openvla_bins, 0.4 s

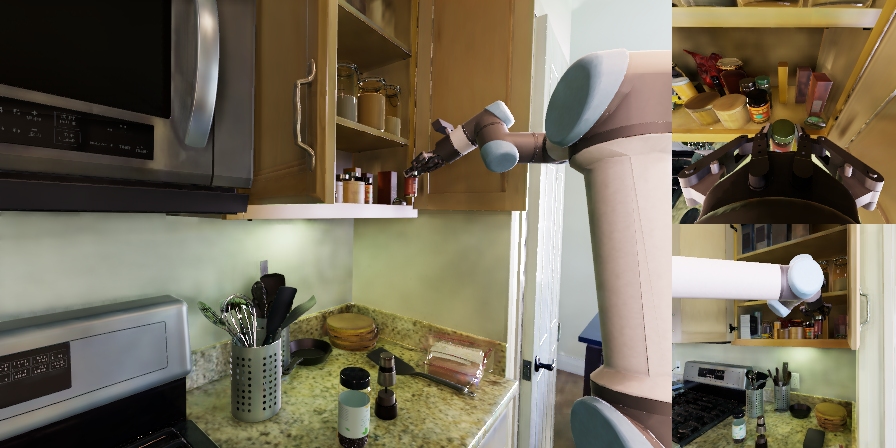R 242 -162 1037, -66 43 62, 68 -1 73, 36. Camera 494, 2 -100 -4

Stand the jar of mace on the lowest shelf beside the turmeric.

40 135 66 127 121 124 1
